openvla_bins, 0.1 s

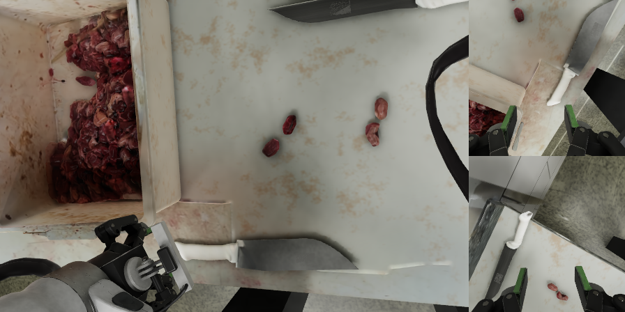R 327 -140 510, 40 -24 88, 54 84 -1, 63. L -104 137 666, 36 -14 92, 47 88 -5, 64. Camera 841, -28 7 -96

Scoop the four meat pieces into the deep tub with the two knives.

127 124 133 128 127 132 180 130 130 133 128 127 133 180
